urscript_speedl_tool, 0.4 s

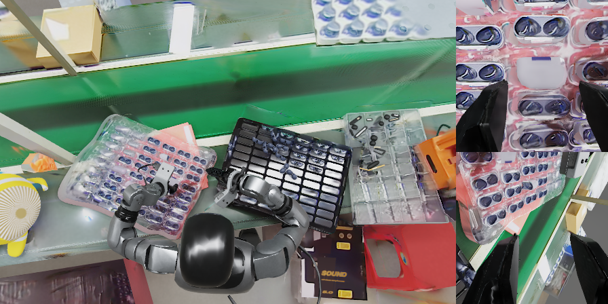R -48 910 215, -75 56 36, -52 -83 22, 40. L -217 1050 214, 16 89 42, 91 3 -40, 59. Camera 1139, 0 95 30, 100 0 0

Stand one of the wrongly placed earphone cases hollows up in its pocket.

speedl(in_tool([0.004, 0.008, 0.017, 0.03, 0.04, -0.15]), a=5) # right
rq_move(128) # right
speedl(in_tool([-0.001, -0.003, -0.002, 0.01, 0.00, 0.00]), a=5) # left
rq_move(71) # left
